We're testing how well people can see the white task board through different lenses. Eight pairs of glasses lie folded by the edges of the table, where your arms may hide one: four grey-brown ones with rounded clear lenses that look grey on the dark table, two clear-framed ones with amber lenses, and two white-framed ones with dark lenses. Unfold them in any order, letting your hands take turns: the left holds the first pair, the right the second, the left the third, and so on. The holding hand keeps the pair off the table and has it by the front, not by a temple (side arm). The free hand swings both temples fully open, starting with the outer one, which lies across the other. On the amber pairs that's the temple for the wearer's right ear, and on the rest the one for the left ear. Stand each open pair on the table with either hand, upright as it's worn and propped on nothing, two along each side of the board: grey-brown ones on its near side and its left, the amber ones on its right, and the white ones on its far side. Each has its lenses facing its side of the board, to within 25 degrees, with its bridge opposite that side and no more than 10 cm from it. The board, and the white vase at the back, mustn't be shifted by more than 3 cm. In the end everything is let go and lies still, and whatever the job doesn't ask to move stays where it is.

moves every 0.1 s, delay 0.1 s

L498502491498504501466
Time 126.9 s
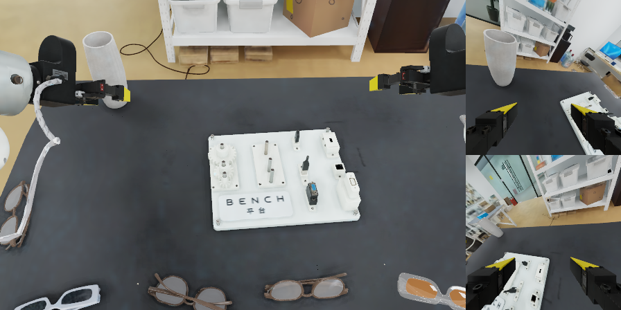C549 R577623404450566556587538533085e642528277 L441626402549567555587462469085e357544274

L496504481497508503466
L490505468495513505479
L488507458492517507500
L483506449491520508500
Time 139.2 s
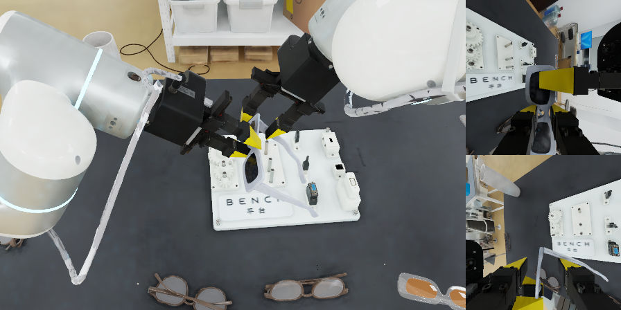C549 R510615368447585500585553498048e610514275 L510613356584555500555416501020e368542284

R509493508
R511482501
R511473495
R509472490
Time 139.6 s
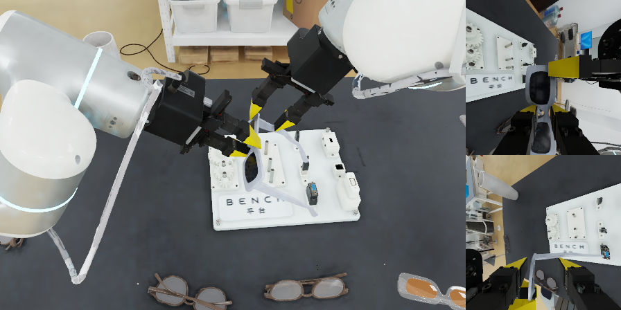C549 R514612371447585500585553497048e612515275 L510613356584555500555416501020e368542284

R502476487
R496478488
R496487493
R498494497
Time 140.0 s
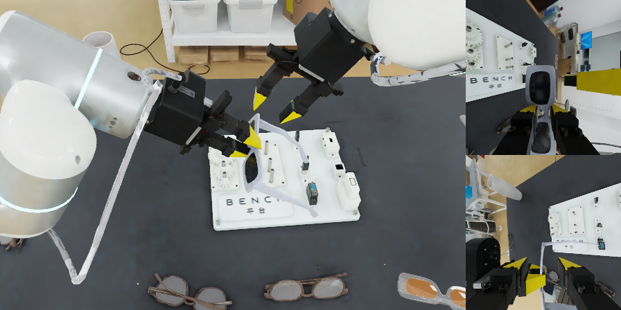C549 R514603366447585500585553497048e616513270 L510613356584555500555416501020e368542284

hold
hold
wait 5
R497508499499501502479
R493515497497503503479
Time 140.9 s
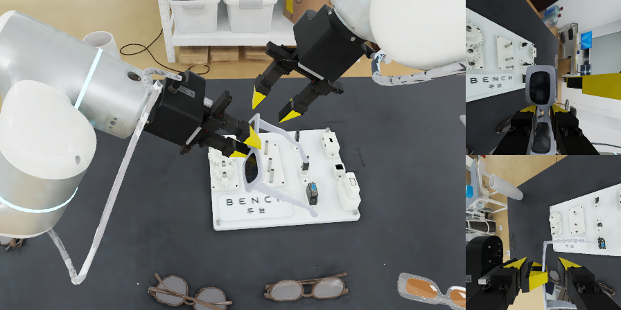C549 R514603367446584501584554497039e616512270 L510613356584555500555416501020e368542284

R491522494496502502482
R490521495497501501492
R490517497
R491514498
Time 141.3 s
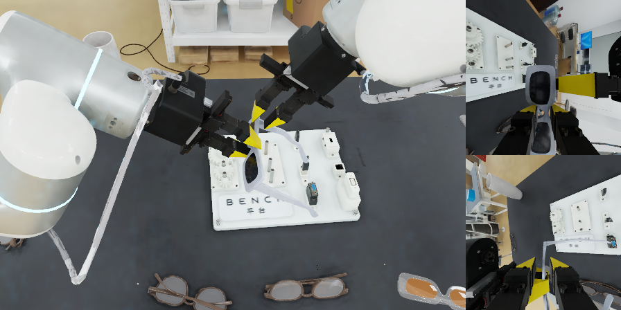C549 R511609366444583500582556493021e614513272 L510613356584555500555416501020e368542284

R494510498500499500489
R497506498500499500489
R499503498499500500485
R499502499499500500490
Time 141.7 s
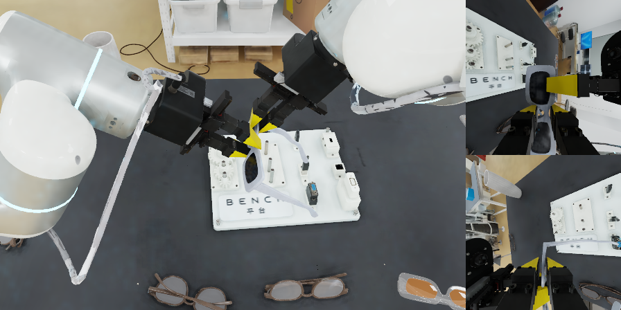C549 R509612365444583500582556493007e612514274 L510613356584555500555416501020e368542284

R499501499
hold
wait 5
L500500500500500500525
L500500500500500500525
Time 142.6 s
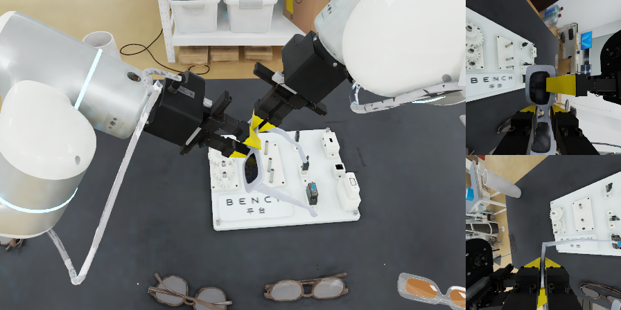C549 R509612365444583499582556493004e612514274 L510613356584555500555416501021e368542284

L500500500500500500521
hold
hold
hold
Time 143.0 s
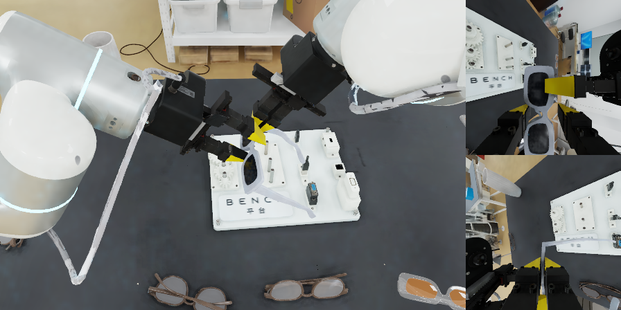C549 R509612365444583499582556493004e612514274 L510613356584555500555416501044e367542283

hold
L488492500
L476485500
R503503508502494498497 L458481503502497503500
R507506516504489496497 L448483504503495505500
R511510532507482494497 L434489503505493508500
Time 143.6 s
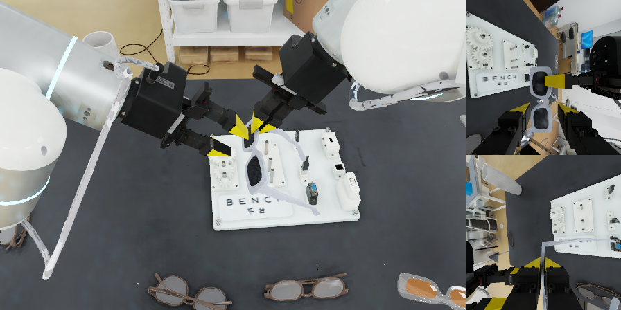C549 R510613366446584497584554500004e611515276 L501608355583556500556417500044e364537274

R514513541509475493497 L426495503507492511500
R515515550509472492497 L421499503507491512500
R516516553510471492497 L420499503507490512500
R515516555511470492497 L424498502507490512500
